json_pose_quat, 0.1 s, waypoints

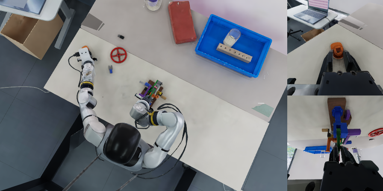R 264 -7 151, 61 -8 -79, 15 99 1, 7. L 383 427 24, 65 56 -52, 65 -76 -2, 23. Camera 49 -72 1468, 16 7 -98, 40 -91 0
{"right": {"position": [0.264, -0.007, 0.151], "rotation": [0.326, 0.074, 0.942, -0.018], "gripper": 0.007}, "left": {"position": [0.383, 0.427, 0.024], "rotation": [0.175, -0.819, -0.296, -0.459], "gripper": 0.023}}

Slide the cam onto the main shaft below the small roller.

{"right": {"position": [0.265, -0.006, 0.151], "rotation": [0.325, 0.073, 0.943, -0.012], "gripper": 0.000}, "left": {"position": [0.381, 0.425, 0.026], "rotation": [0.173, -0.819, -0.301, -0.457], "gripper": 0.000}}
